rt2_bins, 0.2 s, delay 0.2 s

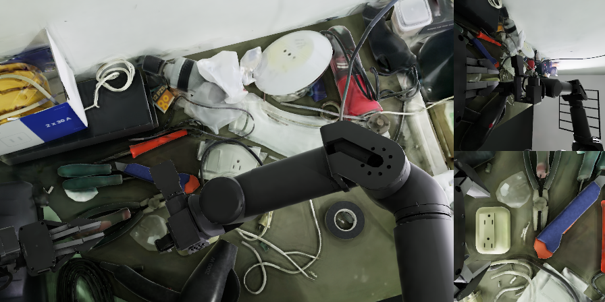R 334 48 23, 0 0 -100, 18 -98 0, 107. L 361 211 202, 9 -94 -33, -100 -9 0, 15. Camera 180 17 1199, 25 -7 -96, -26 -96 0

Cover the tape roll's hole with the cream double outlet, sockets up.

0 129 128 123 128 128 128 1 128 128 128 128 128 128 218
